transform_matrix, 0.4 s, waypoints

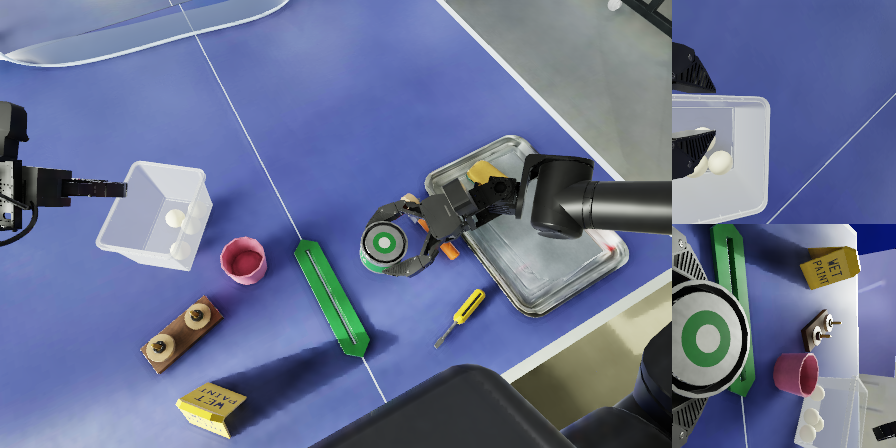R 351 -185 70, 15 85 -50, 99 -15 4, 89. L 652 212 166, 36 -36 -86, -60 -80 9, 36. Camera 145 5 756, 39 -20 -90, -45 -89 0
right matrix: 0.045 0.988 0.148 0.351 0.503 -0.150 0.851 -0.185 0.863 0.036 -0.504 0.070; gripper: 0.089
left matrix: 0.717 -0.595 0.363 0.652 -0.479 -0.799 -0.364 0.212 0.507 0.088 -0.858 0.166; gripper: 0.036

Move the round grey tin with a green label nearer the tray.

right matrix: 0.081 0.987 0.138 0.358 0.495 -0.160 0.854 -0.190 0.865 0.000 -0.501 0.023; gripper: 0.074
left matrix: 0.718 -0.595 0.363 0.652 -0.479 -0.799 -0.363 0.212 0.506 0.087 -0.858 0.166
